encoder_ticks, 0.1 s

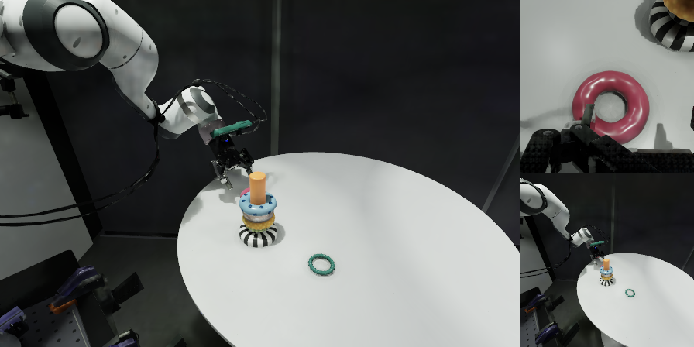R joints 22 50 -2 -83 -40 111 -46, 656 94 60, 0 -66 -76, -100 0 0, 87. Camera 193 -485 512, 60 64 -49, 72 -69 -2
2298,2617,2028,1104,1591,3311,1526,87

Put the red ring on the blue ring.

2300,2645,2028,1145,1598,3295,1520,88
